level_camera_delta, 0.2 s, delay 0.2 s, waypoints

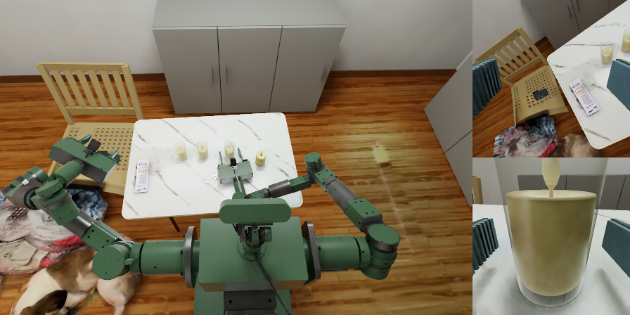R -25 1179 731, -23 6 97, 97 0 24, 86. L -429 772 503, -1 59 81, 85 43 -31, 86. Camera 1212, 1 86 51, 100 -1 0

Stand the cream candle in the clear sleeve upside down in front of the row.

R500502504500500500494
